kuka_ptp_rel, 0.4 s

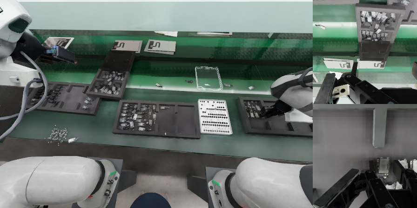R joints -30 13 -5 -145 7 156 -43, 368 -567 25, -1 4 -100, -4 100 4, 36. L joints 4 -64 7 -159 1 127 9, 350 366 400, 51 -1 -86, 0 100 -2, 88. Camera 43 10 704, 47 7 -88, 8 -100 -3

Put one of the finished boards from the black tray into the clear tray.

R: PTP_REL {A1 0.07, A2 -0.03, A3 -0.10, A4 0.03, A5 0.05, A6 -0.07, A7 -0.06}
R: GRIP(35.6)
